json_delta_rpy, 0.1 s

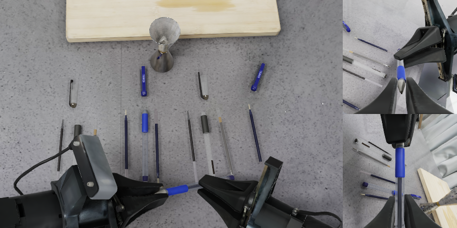R 242 -82 106, 51 81 -29, 67 -17 72, 9. L 230 -9 135, 22 -88 -41, -89 -35 28, 7. Camera 154 5 718, 30 -6 -95, -2 -100 6

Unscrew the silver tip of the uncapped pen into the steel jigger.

{"right": {"position": {"x": 0.6, "y": -0.1, "z": -0.7}, "rotation": {"roll": -0.1, "pitch": 0.1, "yaw": 0.0}, "grip": 0.00}, "left": {"rotation": {"roll": -2.0, "pitch": 10.0, "yaw": 4.4}, "grip": 0.00}}
